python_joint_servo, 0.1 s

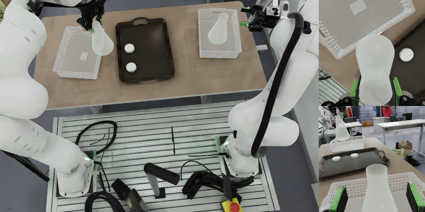R joints -25 24 -10 -112 78 74 -136, 565 -470 183, 27 96 -1, 96 -27 0, 81. L joints -28 -3 7 -105 0 102 -69, 511 213 264, 0 0 -100, 76 -65 0, 46. Camera -268 0 1120, 40 -3 -92, -10 -99 -2
right.servo_j([-0.435, 0.418, -0.174, -1.953, 1.369, 1.298, -2.379])
right.gripper.move(0.081)
left.servo_j([-0.494, -0.061, 0.125, -1.827, 0.005, 1.778, -1.208])
left.gripper.move(0.046)

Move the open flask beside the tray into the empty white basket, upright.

left.servo_j([-0.443, -0.071, 0.178, -1.845, 0.009, 1.785, -1.104])
left.gripper.move(0.006)
